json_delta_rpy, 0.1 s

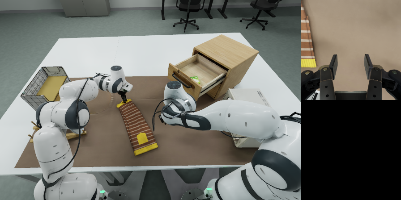R 381 -103 119, 0 0 -100, 35 -94 0, 48. L 649 226 20, 2 0 -100, -94 -34 -1, 12. Camera -123 12 956, 64 0 -77, -2 -100 -2

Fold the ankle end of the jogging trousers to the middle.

{"left": {"position": {"x": -0.7, "y": 0.2, "z": -0.2}, "grip": 0.00}}
